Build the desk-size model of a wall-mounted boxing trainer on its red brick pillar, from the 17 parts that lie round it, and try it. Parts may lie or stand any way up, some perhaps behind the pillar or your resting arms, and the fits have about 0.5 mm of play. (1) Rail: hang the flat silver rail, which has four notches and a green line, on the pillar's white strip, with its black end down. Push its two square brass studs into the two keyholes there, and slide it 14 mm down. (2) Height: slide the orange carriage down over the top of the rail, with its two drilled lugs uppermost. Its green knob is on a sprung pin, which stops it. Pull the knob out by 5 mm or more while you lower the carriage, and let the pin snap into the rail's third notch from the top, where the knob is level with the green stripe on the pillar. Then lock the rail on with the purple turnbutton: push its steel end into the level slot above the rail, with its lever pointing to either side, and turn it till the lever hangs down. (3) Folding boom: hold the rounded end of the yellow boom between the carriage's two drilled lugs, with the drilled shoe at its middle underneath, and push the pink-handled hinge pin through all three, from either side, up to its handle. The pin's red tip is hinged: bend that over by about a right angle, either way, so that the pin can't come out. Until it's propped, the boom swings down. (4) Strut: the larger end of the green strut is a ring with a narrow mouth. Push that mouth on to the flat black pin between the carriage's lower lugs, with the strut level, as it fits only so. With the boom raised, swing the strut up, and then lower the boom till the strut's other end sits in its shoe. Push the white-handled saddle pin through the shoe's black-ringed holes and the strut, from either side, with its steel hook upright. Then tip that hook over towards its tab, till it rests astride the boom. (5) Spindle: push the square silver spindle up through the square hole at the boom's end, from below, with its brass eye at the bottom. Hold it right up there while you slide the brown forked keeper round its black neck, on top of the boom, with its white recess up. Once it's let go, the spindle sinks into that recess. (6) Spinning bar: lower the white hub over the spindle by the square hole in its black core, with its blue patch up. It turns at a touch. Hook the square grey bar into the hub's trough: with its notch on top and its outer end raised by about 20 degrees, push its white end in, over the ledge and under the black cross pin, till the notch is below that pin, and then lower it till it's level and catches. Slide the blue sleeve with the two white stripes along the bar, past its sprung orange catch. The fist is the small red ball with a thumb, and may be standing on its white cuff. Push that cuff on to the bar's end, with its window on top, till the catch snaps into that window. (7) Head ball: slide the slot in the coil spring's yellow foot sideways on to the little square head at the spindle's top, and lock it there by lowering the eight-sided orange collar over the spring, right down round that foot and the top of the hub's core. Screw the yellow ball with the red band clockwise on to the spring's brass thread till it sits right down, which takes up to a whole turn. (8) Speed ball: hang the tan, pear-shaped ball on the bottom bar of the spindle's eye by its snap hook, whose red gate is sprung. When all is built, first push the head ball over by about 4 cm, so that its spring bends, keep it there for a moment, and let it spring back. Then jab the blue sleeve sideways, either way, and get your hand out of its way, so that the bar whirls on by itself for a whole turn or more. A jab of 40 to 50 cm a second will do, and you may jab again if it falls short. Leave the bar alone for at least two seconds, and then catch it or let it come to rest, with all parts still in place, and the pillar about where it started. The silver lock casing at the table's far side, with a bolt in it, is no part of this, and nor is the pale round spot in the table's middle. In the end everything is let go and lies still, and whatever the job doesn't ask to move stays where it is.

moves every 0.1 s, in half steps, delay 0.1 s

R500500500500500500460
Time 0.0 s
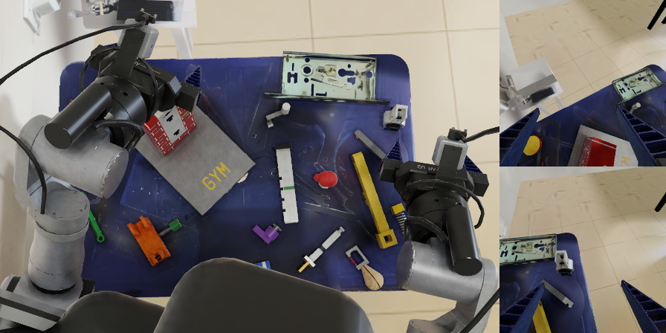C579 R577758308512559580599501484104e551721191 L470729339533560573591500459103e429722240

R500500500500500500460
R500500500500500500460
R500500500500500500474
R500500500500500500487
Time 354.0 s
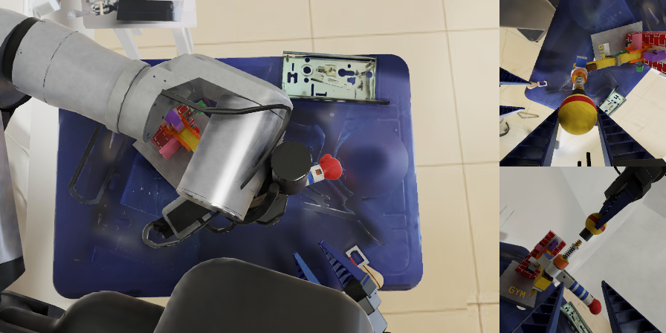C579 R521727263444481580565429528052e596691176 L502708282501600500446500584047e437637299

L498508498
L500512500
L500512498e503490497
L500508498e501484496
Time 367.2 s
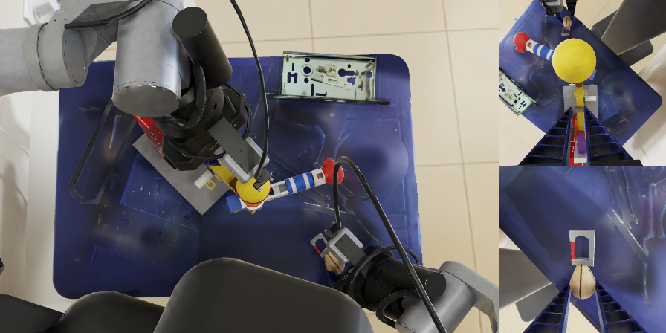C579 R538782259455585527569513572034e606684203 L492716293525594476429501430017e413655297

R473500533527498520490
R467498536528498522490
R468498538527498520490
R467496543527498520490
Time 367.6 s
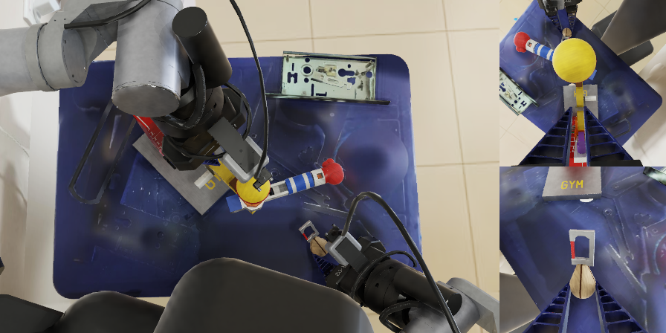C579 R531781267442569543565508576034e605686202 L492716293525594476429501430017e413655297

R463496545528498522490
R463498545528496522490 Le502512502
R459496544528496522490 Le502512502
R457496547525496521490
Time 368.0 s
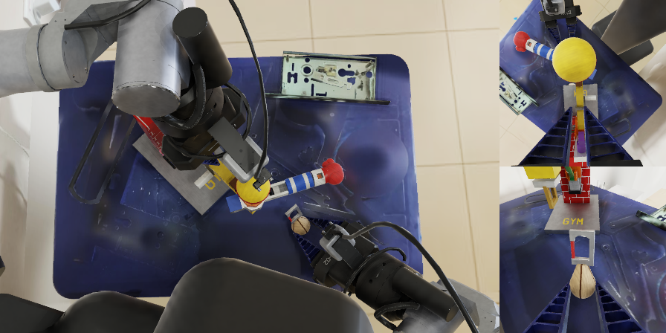C579 R522779277430546555563503578034e602690211 L492716293525594476429501430017e413656297

R477500526513498511490
R481498523512496509490
R469494526514496515490
R469496526514496515490
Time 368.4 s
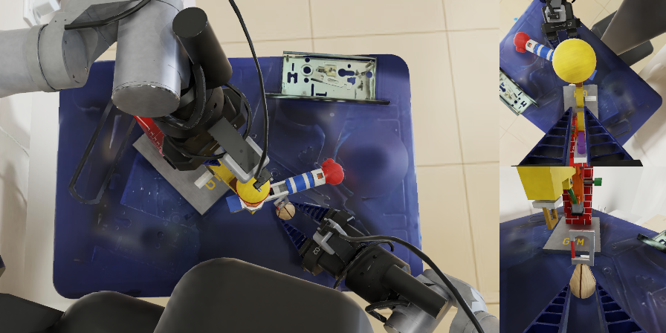C579 R515778283424530558561500580034e596696218 L492716292525594476429501430017e413657297

R484500518510498508490
R484500510507498505490
R481496506506498507490
R482498502503498505490
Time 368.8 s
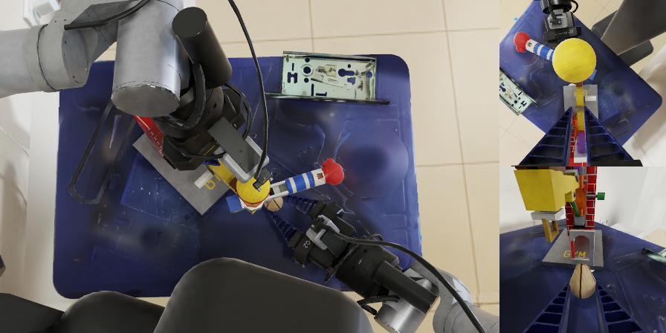C579 R510777286421521558559499581034e590701221 L492715293525594476429501430017e413657297

R488500503503500503490
R488498503503500503490
R488498503503498503490
R488498503503498503490
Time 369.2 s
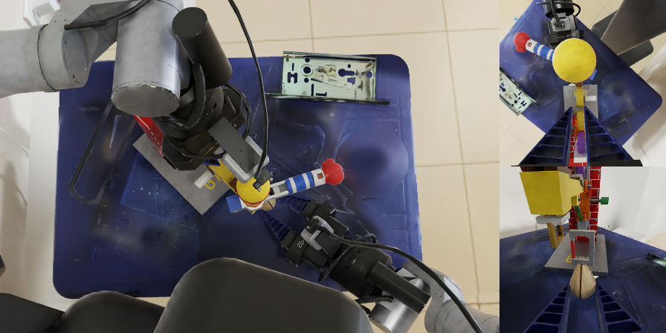C579 R507776286420517558558499581034e588703222 L492716293525594476429501430017e413657297

R488500503503500503490
R492498502
hold
hold
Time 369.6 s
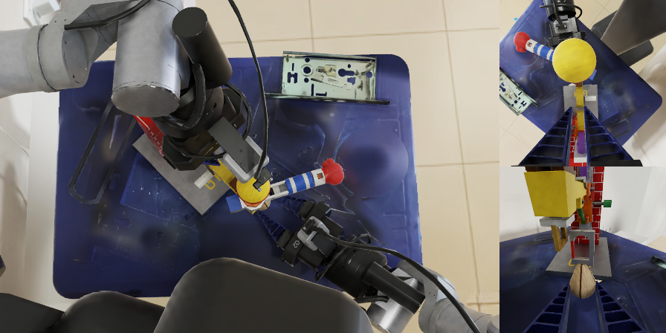C579 R505776286419515557558499582034e586704223 L492716293525594476429501430017e413657297

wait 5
R498502500500492502490
R496504499501486504490
R495504497502490500490
R492504492
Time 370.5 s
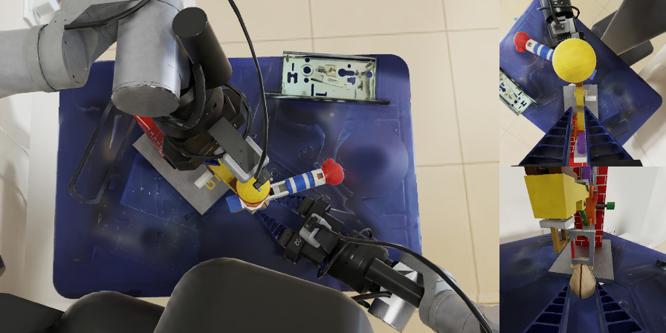C579 R504776287416513553554500584034e584704225 L492716293525594476429501430017e413657297

R492502492
R494502493
R494500493
R492500494
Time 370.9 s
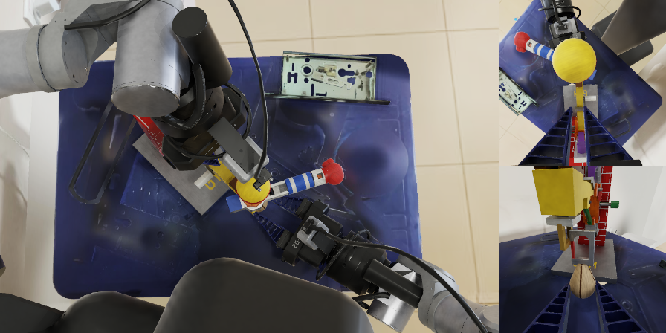C579 R503776285416513552553499585034e584705225 L492716293525594476429501430017e413657297

R492500492
R490500490
R490500490
R492502494
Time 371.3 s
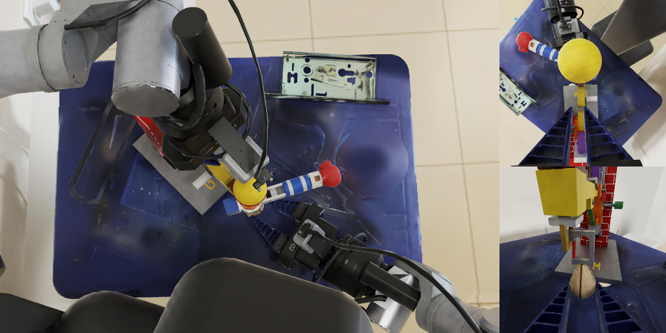C579 R501776284416513552553499585034e584705224 L492716293525594476429501430017e413657297

R494502493
R494500493
R492500494
R495500497
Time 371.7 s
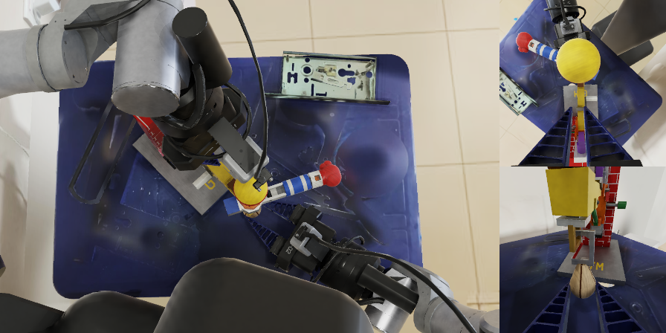C579 R500776283416513552553499585034e584705223 L492716293525594476429501430017e413657297

R495500497
R495500497
R495500495
R493498495
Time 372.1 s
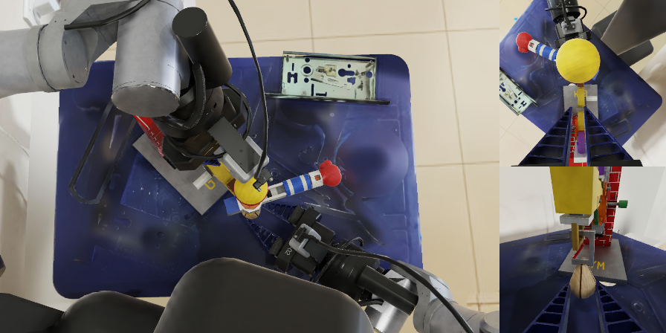C579 R500777282416514552553499585034e584705223 L492716293525594476429501430017e413657297

R493498497
R493498497
R493498497
R495498497
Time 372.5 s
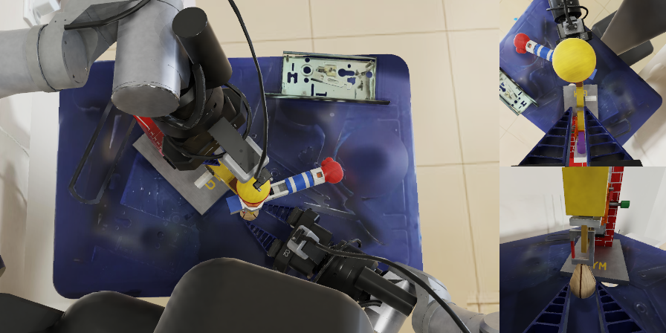C579 R499777282416513552553499585034e584705223 L492716293525594476429501430017e413657297

hold
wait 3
R500502502500498502490
R500504502
R505510503
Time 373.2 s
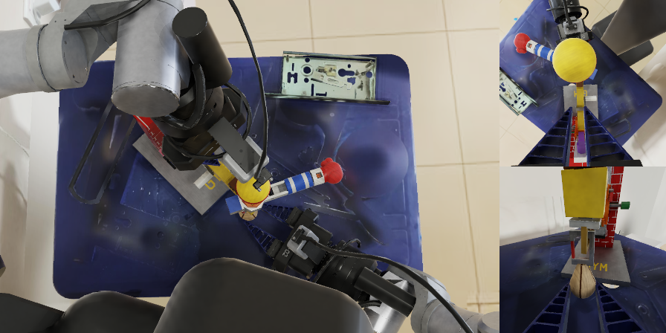C579 R499776282416512552553500585034e584706223 L492716293525594476429501430017e413657297

R505510503
R505510503
R503508503
R502508502
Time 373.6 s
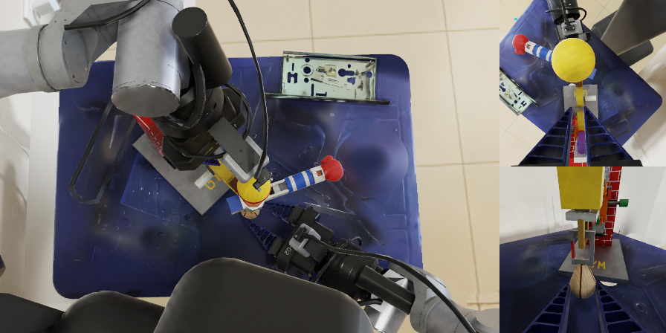C579 R500778283415512552552500585033e582706224 L492716293525594476429501430017e413657297

R502510500
R502510498
R502512498
R500500500500500500490
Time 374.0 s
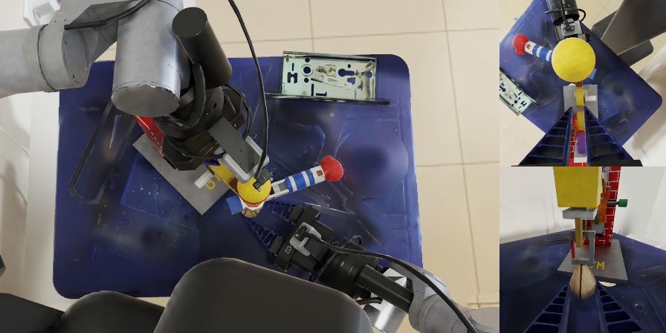C579 R500778283415511552552499585033e581707224 L492716293525594476429501430017e413657297

hold
hold
hold
hold
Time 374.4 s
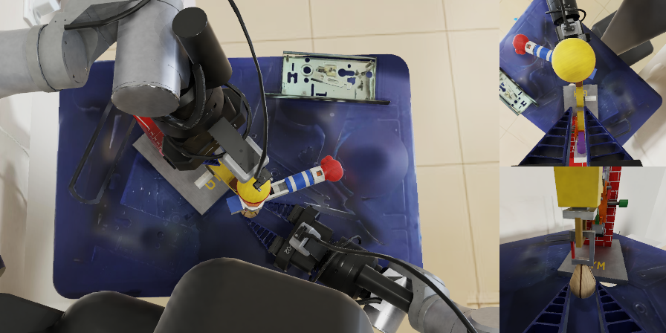C579 R500778283415511552552499585033e581707224 L492716293525594476429501430017e413657297

R500502502500500500514
R500502502500500500512
R500502500500500500509
hold
hold
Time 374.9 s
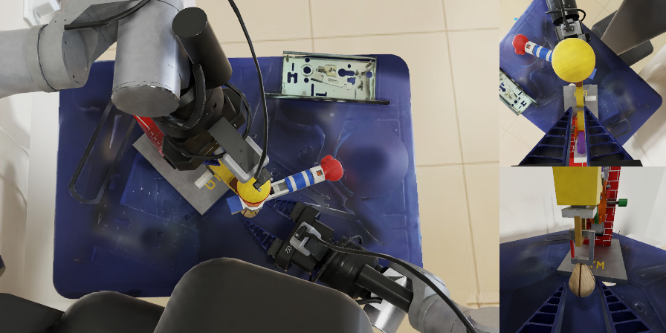C579 R500778283415511552552499585044e581707224 L492716293525594476429501430017e413657297

hold
R507500496
R512498491
R535494475498500498500
R551486462496500499500
R536492471
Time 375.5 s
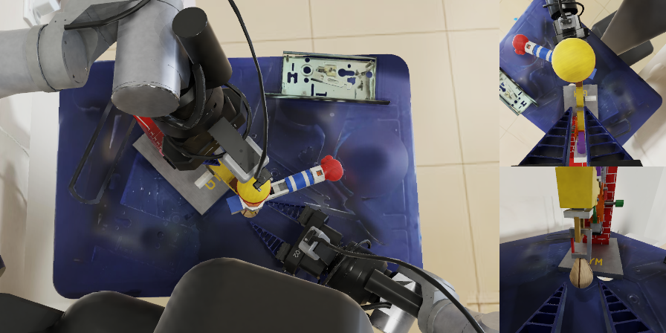C579 R505777280416512552553500585044e585704222 L492716293525594476429501430017e413657297

R518476473485500495500
R521456466471502490500
R522444472469504489500e577418468
R514444478467506491500e559426472
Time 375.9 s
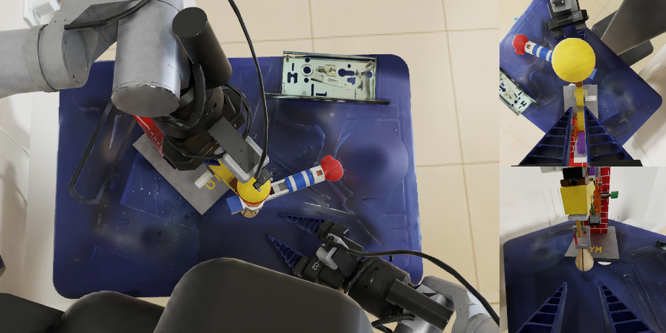C579 R512773274418526551555510583044e597694218 L492716293525594476429501430017e413657297

R513446485469506491500
R513450487469506491500
R514452491469508491500
R514456491469508491500
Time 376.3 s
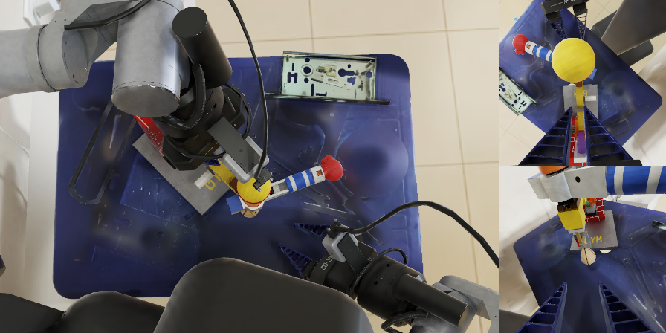C579 R517764270424545546561525575044e607679214 L492716293525594476429501430017e413657297

R513456495471508490500
R514458497471508488500
R514460497471508488500
R514460499473508488500
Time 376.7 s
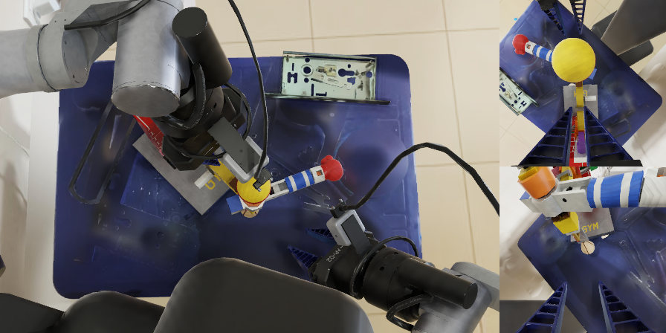C579 R521757268432562538568537563044e611669212 L492716293525594476429501430017e413657297

R515462501473510488500
R515462503473510488500
R509476504486504493500
R508478506488504492500
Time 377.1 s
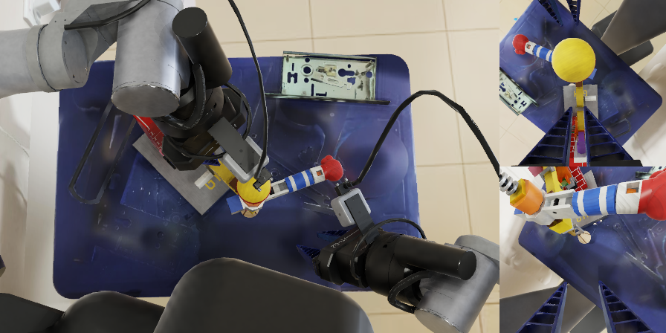C579 R524750267440574529576543549044e611663215 L492716293525594476429501430017e413657297

R512480499479508490500
R508474508486506491500
R503486505493502495500
R501488504495502497500
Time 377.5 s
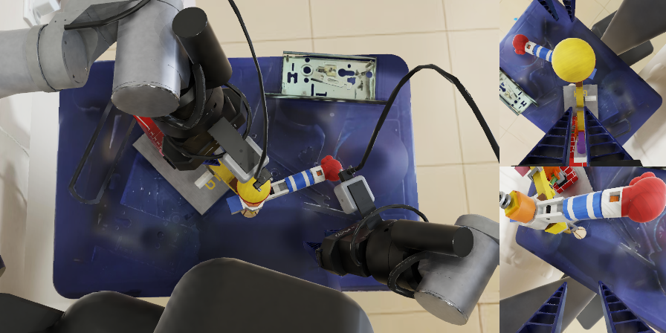C579 R526747267446581522581543540044e611659219 L492716293525594476429501430017e413657297

R507490503490504494500
R505486505491504496500
R506488507493504495500
R507490505492504494500
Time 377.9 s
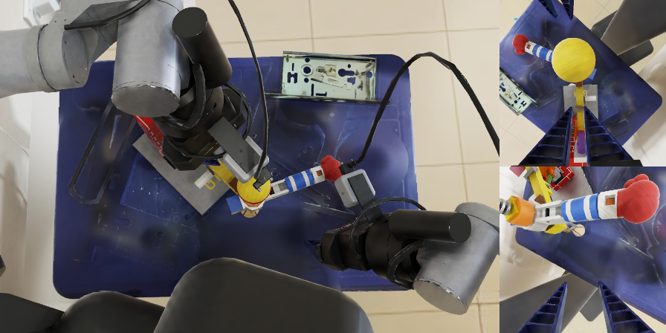C579 R527745267449584518583543535044e610658221 L492716293525594476429501430017e413657297

R505488505493504495500
R503490505
R501496504
hold
